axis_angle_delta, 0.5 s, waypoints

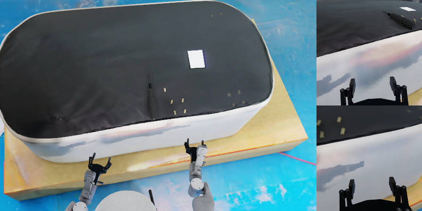R 505 -341 723, 95 -15 -28, -16 -99 0, 68. L 434 128 722, 95 -31 -8, -31 -95 1, 70. Camera 3 5 2143, 45 -10 -89, -5 -99 9

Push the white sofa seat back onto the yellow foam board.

right position: -0.2 -0.2 0.0; rotation: -0.43 0.43 -0.79 0.2; gripper: 7.1
left position: 0.0 0.3 0.0; rotation: 0.79 0.13 0.60 0.4; gripper: 7.0
